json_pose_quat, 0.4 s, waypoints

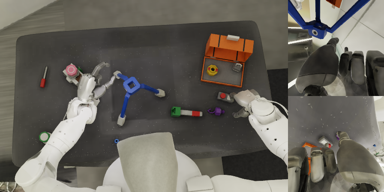R 352 -404 62, -11 6 -99, -99 10 11, 52, tips -53 -67 198, -50 -127 197, -23 -77 97, -4 -81 91, 15 -88 82. L 524 120 203, 46 -88 -10, 81 38 44, 40, tips -47 73 199, -45 124 198, -21 75 100, -1 76 94, 18 83 84. Camera 75 26 1538, 24 -2 -97, -10 -100 0
{"right": {"position": [0.352, -0.404, 0.062], "rotation": [0.019, 0.666, -0.743, -0.060], "gripper": 0.052, "thumb": [-0.053, -0.067, 0.198], "index": [-0.050, -0.127, 0.197], "middle": [-0.023, -0.077, 0.097], "ring": [-0.004, -0.081, 0.091], "little": [0.015, -0.088, 0.082]}, "left": {"position": [0.524, 0.120, 0.203], "rotation": [0.640, 0.518, 0.529, -0.207], "gripper": 0.040, "thumb": [-0.047, 0.073, 0.199], "index": [-0.045, 0.124, 0.198], "middle": [-0.021, 0.075, 0.100], "ring": [-0.001, 0.076, 0.094], "little": [0.018, 0.083, 0.084]}}

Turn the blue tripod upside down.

{"right": {"position": [0.353, -0.404, 0.062], "gripper": 0.053}, "left": {"position": [0.492, 0.103, 0.154], "rotation": [0.647, 0.505, 0.543, -0.180], "gripper": 0.039}}
